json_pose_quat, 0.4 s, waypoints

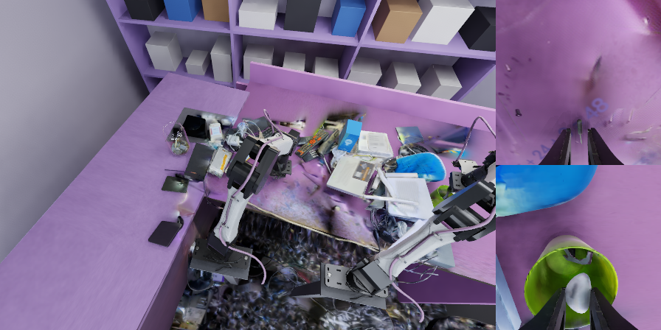R 365 -577 90, 17 -16 -97, -8 -98 15, 16. L 353 76 -7, -2 1 -100, 8 -100 -1, 11. Camera -121 114 831, 52 10 -85, 18 -98 0
{"right": {"position": [0.365, -0.577, 0.090], "rotation": [0.080, 0.992, -0.035, 0.087], "gripper": 0.016}, "left": {"position": [0.353, 0.076, -0.007], "rotation": [0.005, -0.999, -0.039, 0.011], "gripper": 0.011}}

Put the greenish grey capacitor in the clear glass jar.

{"right": {"position": [0.362, -0.578, 0.072], "rotation": [0.076, 0.993, -0.036, 0.081], "gripper": 0.000}, "left": {"position": [0.352, 0.076, -0.016], "rotation": [0.005, -0.999, -0.040, 0.011], "gripper": 0.010}}
